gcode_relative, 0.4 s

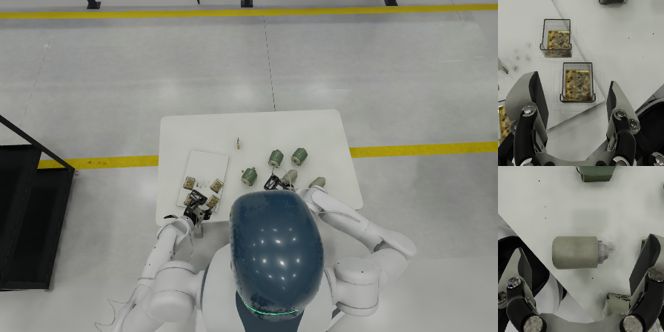R 389 -83 116, 39 52 -76, 81 -59 1, 107. L 362 213 73, 70 -50 -50, -58 -81 0, 67. Camera -5 60 1298, 41 -3 -91, -3 -100 2

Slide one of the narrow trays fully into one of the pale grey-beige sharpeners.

T1 G91 G1 X-0.1 Y-0.2 Z-47.8 A-0.1 B0.1 C0.0 S108.0
T2 G91 G1 X-0.2 Y-0.3 Z-31.0 A0.1 B-0.3 C-0.5 S66.0
